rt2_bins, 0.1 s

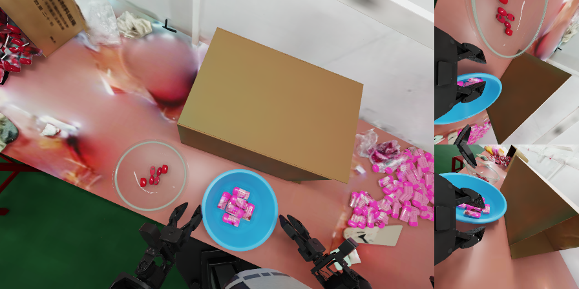R 200 -189 153, 72 30 -63, -15 -82 -56, 55. L 269 176 151, 66 -50 -56, -15 -82 55, 54. Camera 350 185 910, 20 -15 -97, -6 -99 14

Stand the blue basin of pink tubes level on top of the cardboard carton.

0 127 127 128 128 128 128 104 128 127 128 128 128 127 102
